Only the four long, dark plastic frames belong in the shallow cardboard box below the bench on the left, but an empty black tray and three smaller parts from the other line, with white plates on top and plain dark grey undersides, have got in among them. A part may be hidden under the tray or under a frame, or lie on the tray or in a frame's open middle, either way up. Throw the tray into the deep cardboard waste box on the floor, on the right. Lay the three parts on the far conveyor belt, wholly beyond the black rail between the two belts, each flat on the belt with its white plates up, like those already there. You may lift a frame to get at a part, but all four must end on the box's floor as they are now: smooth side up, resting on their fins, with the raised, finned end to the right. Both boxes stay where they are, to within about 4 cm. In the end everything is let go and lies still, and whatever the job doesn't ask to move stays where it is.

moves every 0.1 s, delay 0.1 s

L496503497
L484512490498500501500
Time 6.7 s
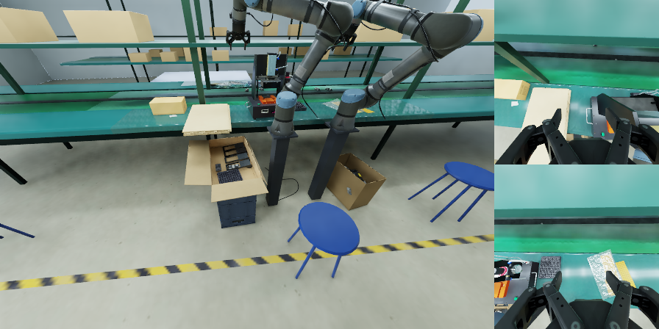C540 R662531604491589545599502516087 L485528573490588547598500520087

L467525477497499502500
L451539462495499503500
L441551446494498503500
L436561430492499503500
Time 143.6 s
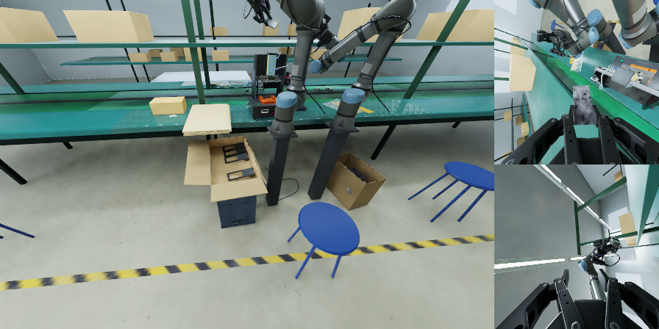C540 R594485579422440520438577488062 L542490597568570523443570457039

L588472484502528494490
L573476481502524495490
L558481482502519496490
L542486484501514496490
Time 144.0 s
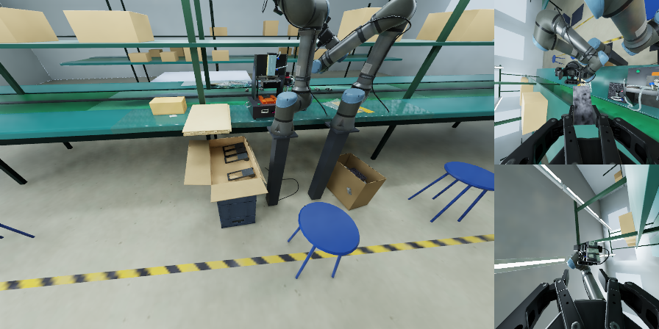C540 R594485579422440520438577488062 L573479591577564499437575480039

L525491490500508497490
L510496496500504499490
hold
hold
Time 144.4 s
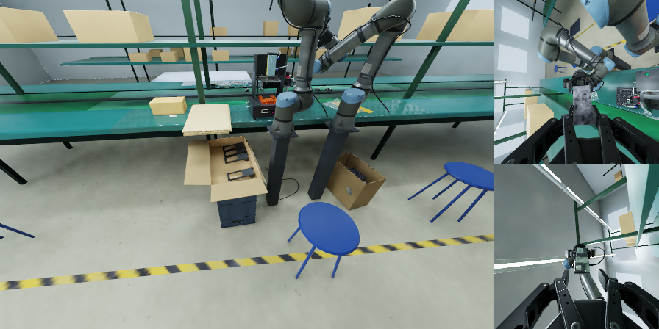C540 R594485579422440520438577488062 L582476588578562492438577487039

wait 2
R496497501
R492494502
R489492503500498500500
R490492503
R490492503500498500500
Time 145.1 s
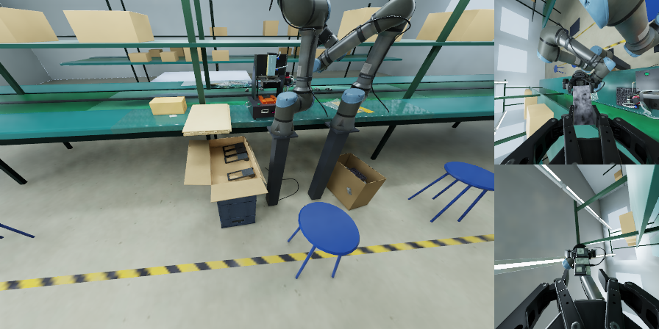C540 R591483580422440519438577487062 L582476588578562492437577487039

R490492502500498500500
R489492502
R489492502501498499500
R493494502
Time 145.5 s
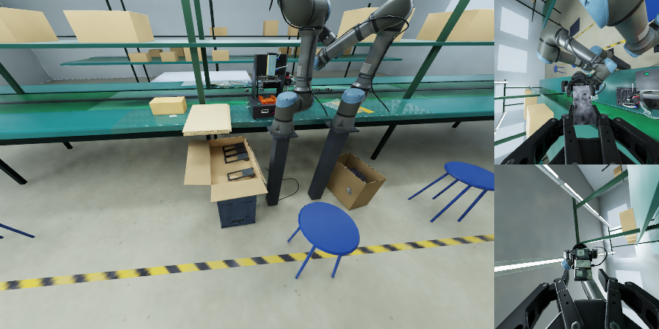C540 R588480581422440517438577486062 L582476588578562492437577487039

R495495501
R495496501
R495496501500500500460
R498498500500500500460
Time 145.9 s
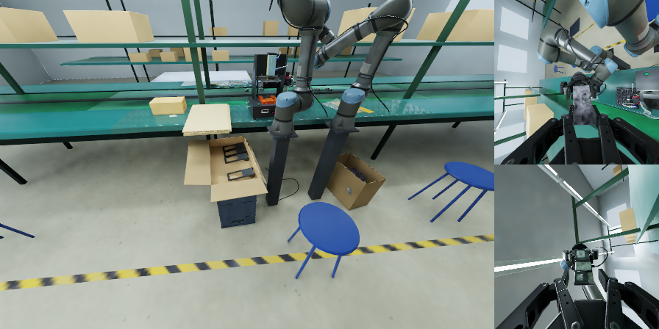C540 R585478582421441516439578486062 L582476588578562492437577487039

R499500500500500500460
R500500500500500500460
R500499500500500501461
R500499500500500501461
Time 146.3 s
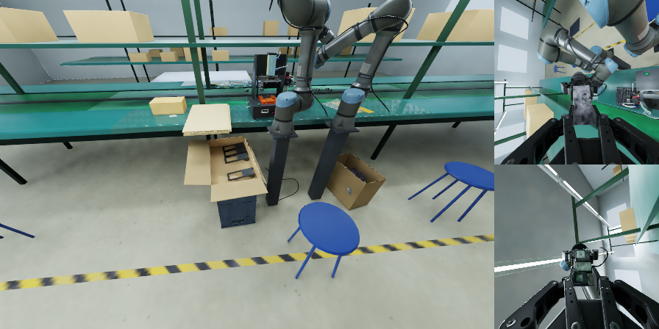C540 R585478582421441516439578486039 L582476588578562492437577487039

R500499500500500500461
hold
L500500500500500500523
L500500500500500500523
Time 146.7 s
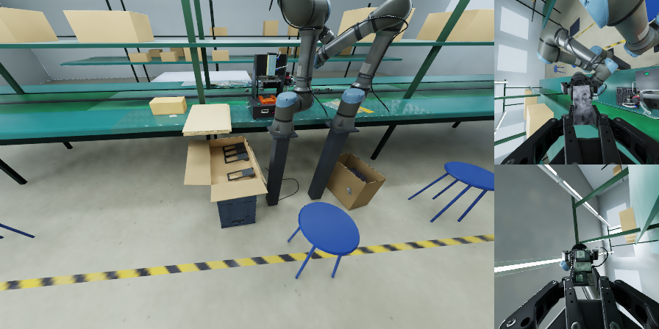C540 R585478582421441516439578486039 L582476588578562492437577487039

L500500500500500500523
L500500500500500500516
L497497500
L495495500
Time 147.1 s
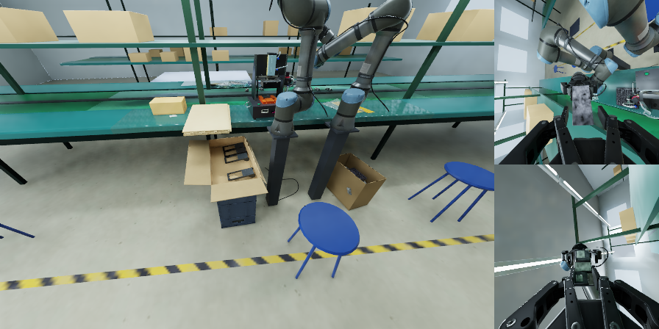C540 R585478582421441516439578486039 L582476588578562491437577488062

L493494500
L494496499
L494496499
L494496500
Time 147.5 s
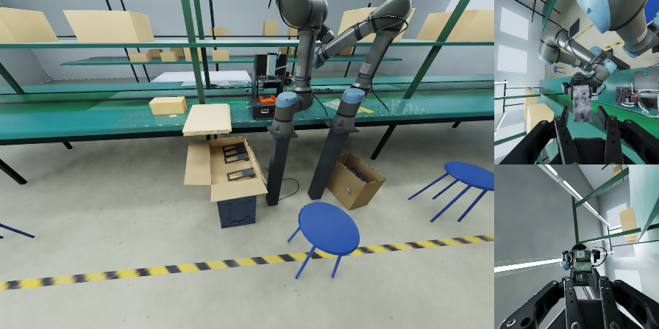C540 R585478582421441516439578486039 L580474587578562491437577488062

L494496500
L495497500
L496497500
L496497500
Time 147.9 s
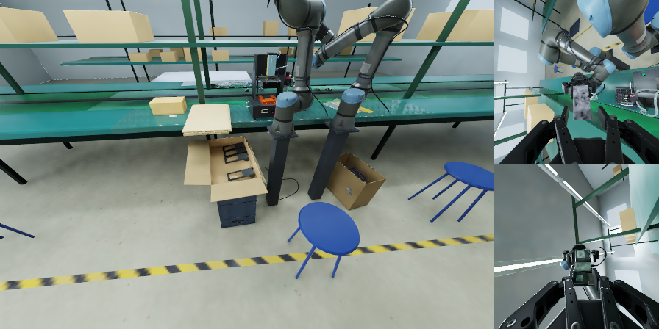C540 R585478582421441516439578486039 L578473587578562491437577488062

L497498500
L497498500
L497498500
L497498500
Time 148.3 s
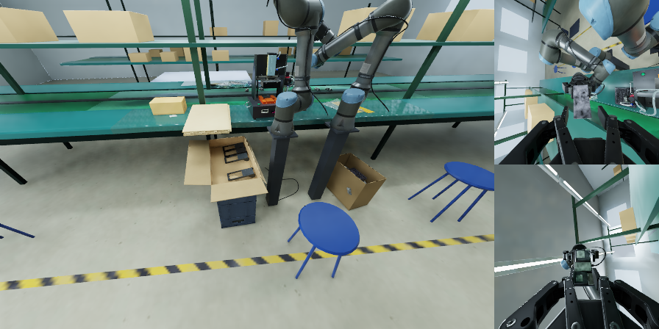C540 R585478582421441516439578486039 L577472587578562491437577488062

L497499500
L497498500
L497498500
L497498500
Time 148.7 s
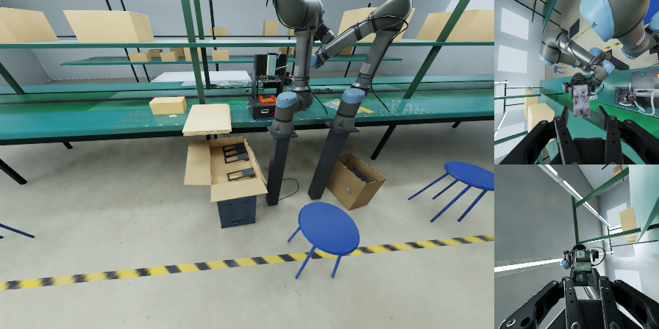C540 R585478582421441516439578486039 L576472587578562491437577488062

L497499500
L497498500
L498498500
L498498500
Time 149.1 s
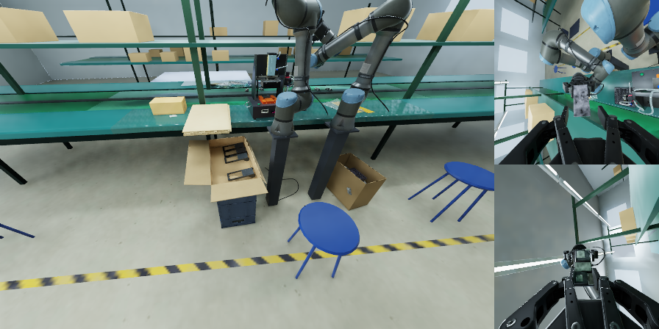C540 R585478582421441516439578486039 L576471587578562491437577488062

L497499500
L498499500
hold
hold
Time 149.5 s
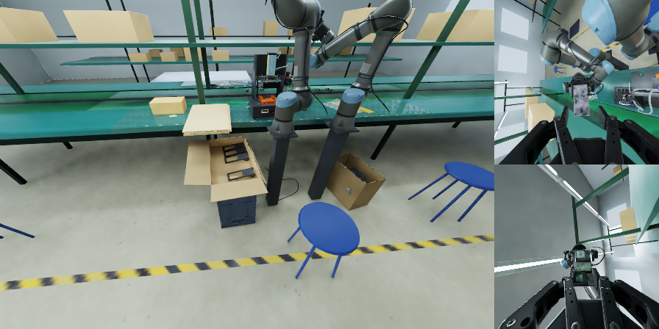C540 R585478582421441516439578486039 L575471587578562491437577488062

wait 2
R500508504500502498490
R498531514500507491490
R498562526500513481490
R502592534500517472490
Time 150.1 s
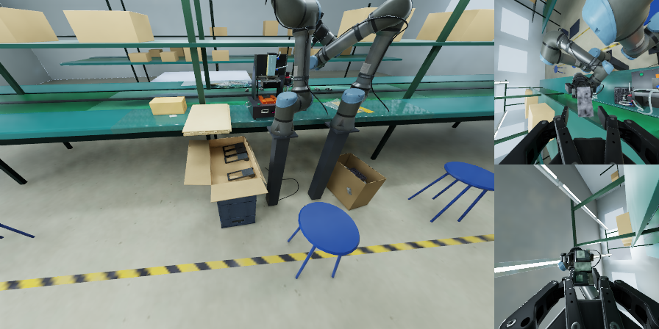C540 R585484585418447520444582489039 L575471587578562491437577488062

R511610535500518466490
R520616529499516465490
R526610519499513467490
R526591510499508473490
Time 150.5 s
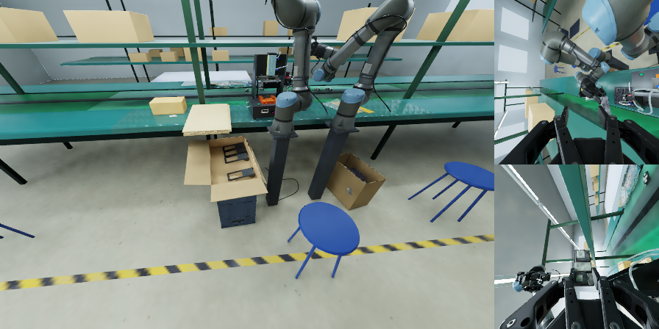C540 R589524596410483539481598497039 L575471587578562491437577487062

R519560504499505482490
R509527501499502492490
R502507500
hold
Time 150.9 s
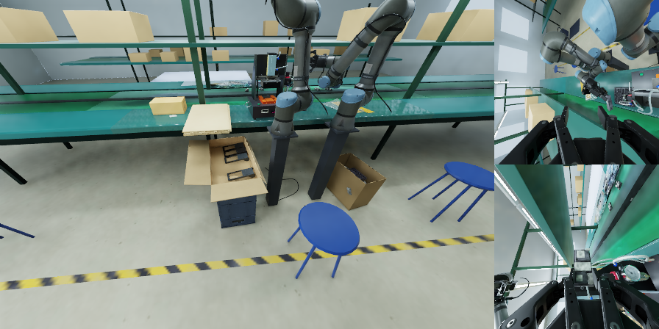C540 R596544598411503545501600496039 L575471587578562492437577487062

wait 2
R498500505501500499490
R494503518502502497490
R489508538504505493490
R485514558505508489490
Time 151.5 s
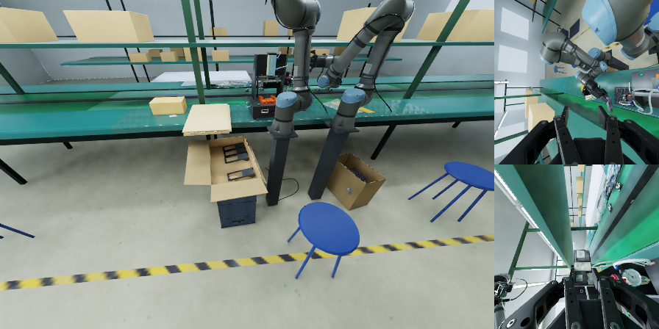C540 R594544602411504546504600498039 L575471587578562492437577487062

R482519576507510485490
R482526591508512481490
R484534602509512477490
R489542610509512473490
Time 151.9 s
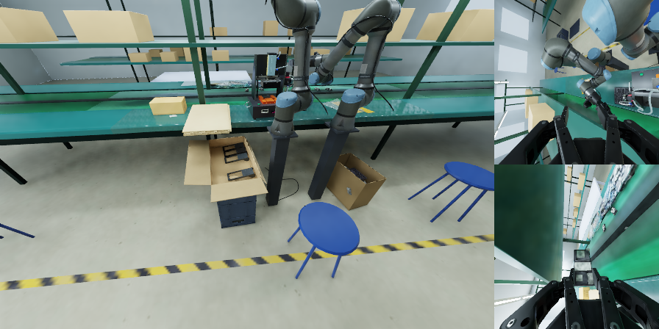C540 R588552630420517558524597505039 L575471587578562492437577487062

R495549615509511470490
R502556616508510467490
R509562614506508466490
R517567610505506465490
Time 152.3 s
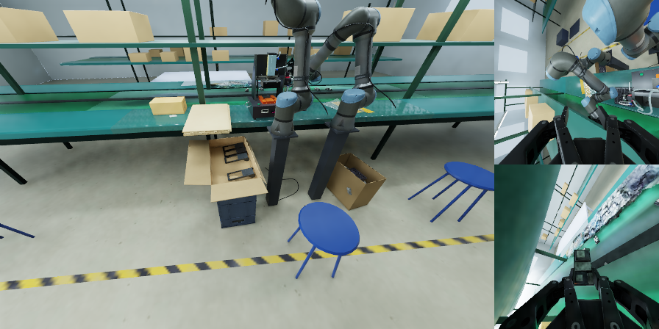C540 R586570672440537571560579510039 L575471587578562492437577487062

R525570603503504464490
R531571593501502464490
R535569582499501466490
R537566571498499468490
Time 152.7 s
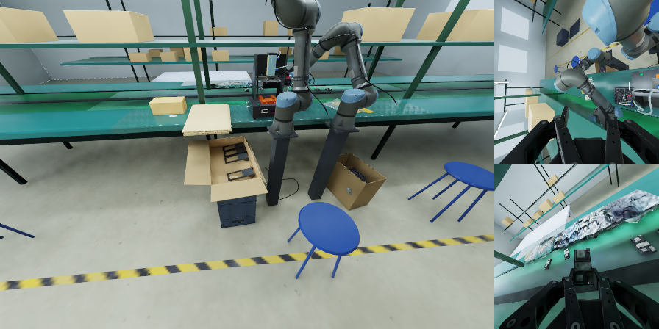C540 R595595710465556575589544509039 L575471587578562492437577487062

R538561559497498471490
R535553547496498475490
R531544535496498480490
R524533525497498485490
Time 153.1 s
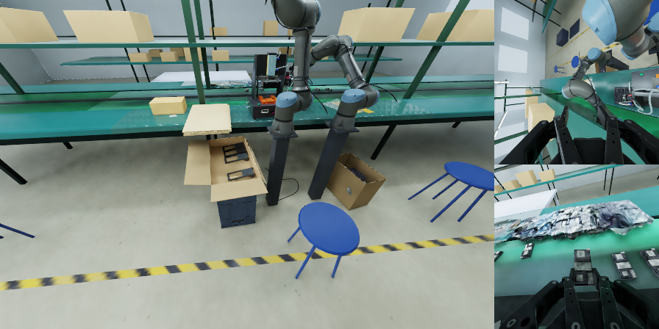C540 R608616731486568572599511510039 L575471587578562492437577487062

R515521515498498491490
R507509506499499496490
R502503501
hold
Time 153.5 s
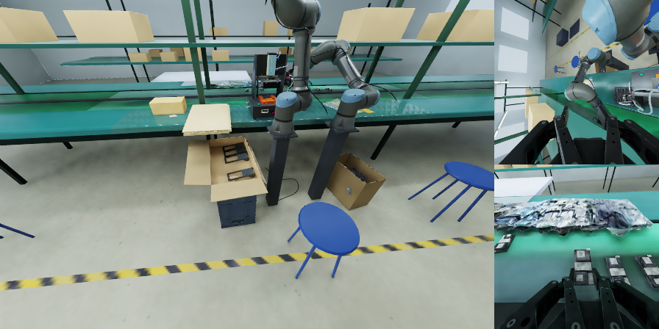C540 R613623736492571570599500512039 L575471587578562492437577487062

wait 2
R500507500
R500512500
R500516500
R500514500
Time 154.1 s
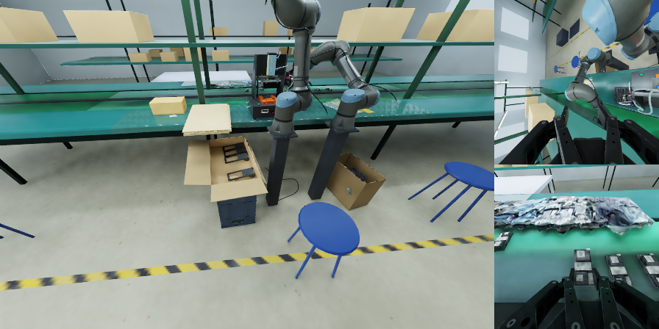C540 R614626736492571570599500512039 L575471587578562492437577487062

R500510500
R500506500
R500505500
R500506500
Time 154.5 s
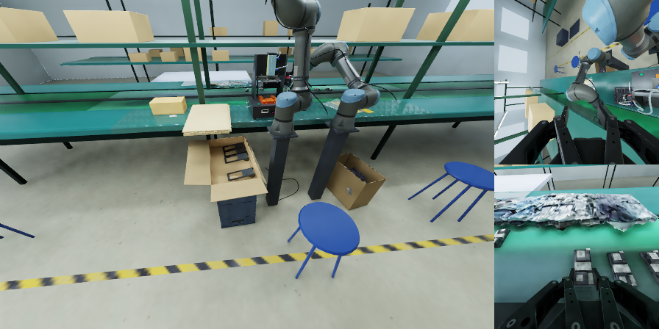C540 R614629736492571570599500512039 L575471587578562492437577487062

R500506500
R500504500500500500523
R500502500500500500523
R500500500500500500523
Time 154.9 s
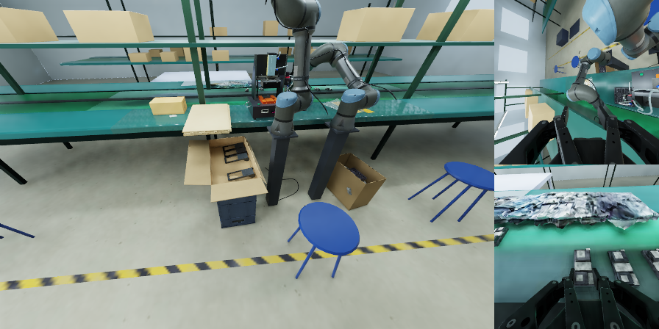C540 R614631736492571570599500512042 L575471587578562492437577487062

R500500500500500500518
R500496499500500500505
R500492498
R501488496
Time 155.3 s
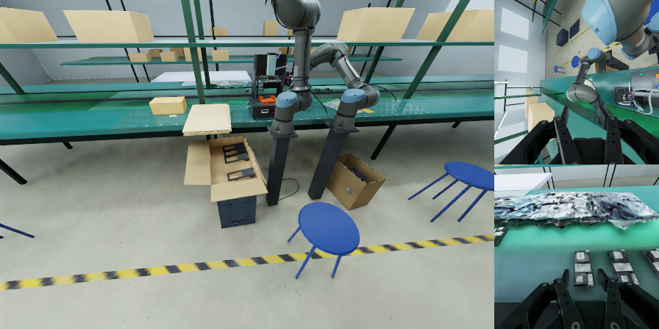C540 R614631735492571570599500512062 L575471587578562492437577487062

R500485496
R500486496
R499486496
R500486495
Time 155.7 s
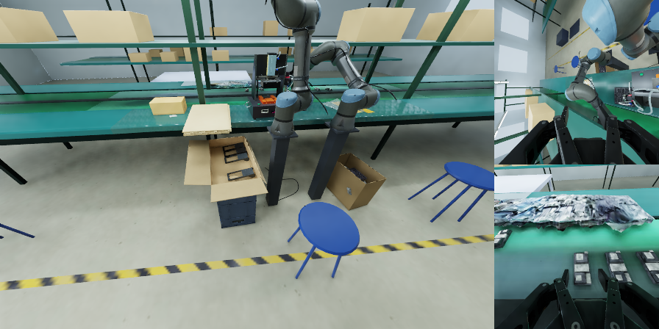C540 R614626734492571570599500511062 L575471587578562492437577487062

R499485495
R499490497
R499495499
hold
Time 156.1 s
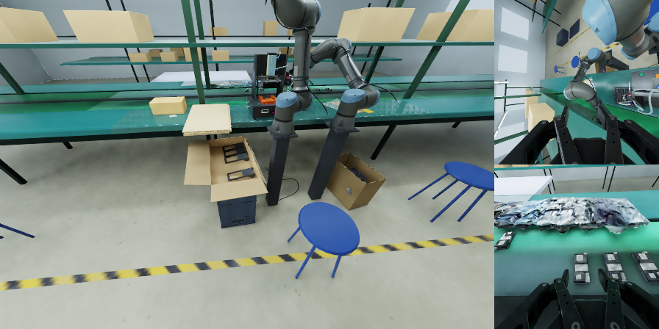C540 R614623733492571570599500511062 L575471587578562492437577487062

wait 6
R501489489
R505468462
R510450438
R511454441
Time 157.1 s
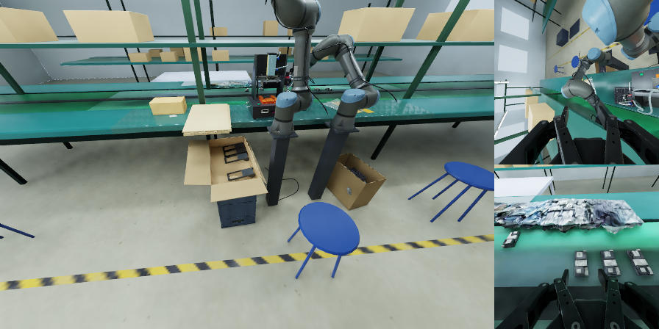C540 R615616725492571570599500512062 L575471587578562492437577487062

R507476469
R502494492
hold
hold
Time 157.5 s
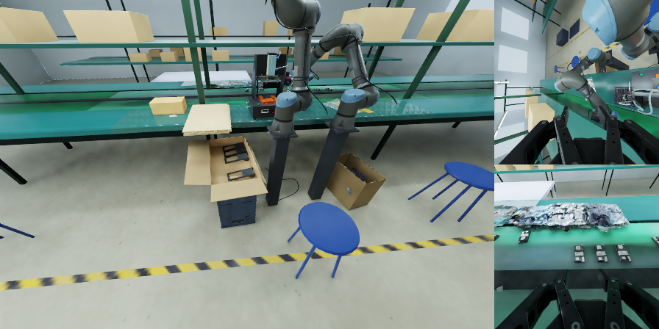C540 R618607713492571570599500512062 L575471587578562492437577487062

hold
hold
hold
hold
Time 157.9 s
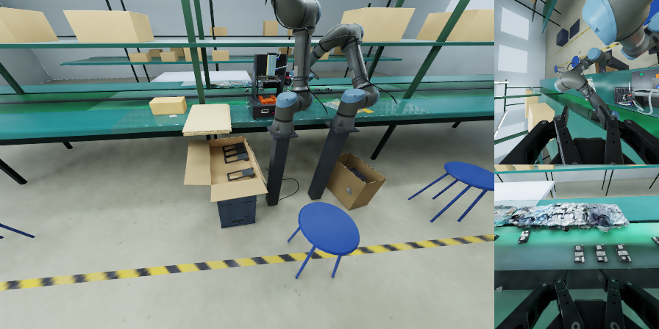C540 R618607713492571570599500512062 L575471587578562492437577487062

hold
hold
hold
hold
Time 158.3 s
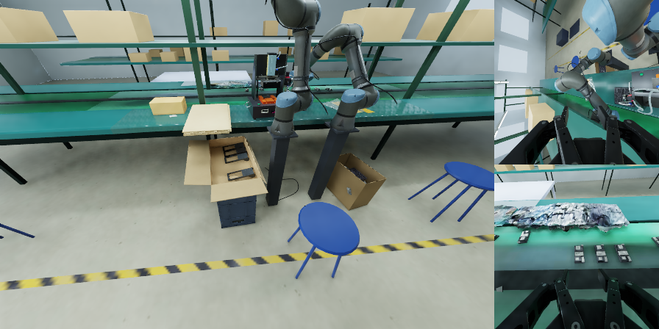C540 R618607713492571570599500512062 L575471587578562492437577487062

hold
hold
hold
hold
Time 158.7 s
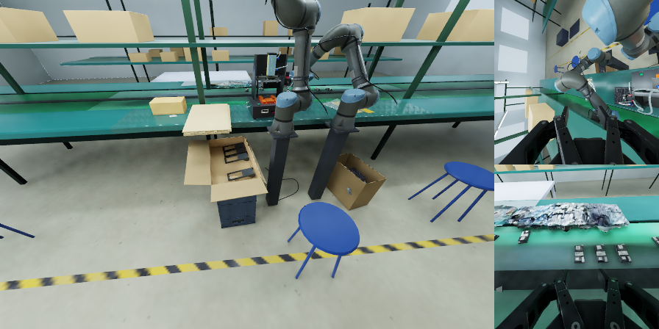C540 R618607713492571570599500512062 L575471587578562492437577487062

done
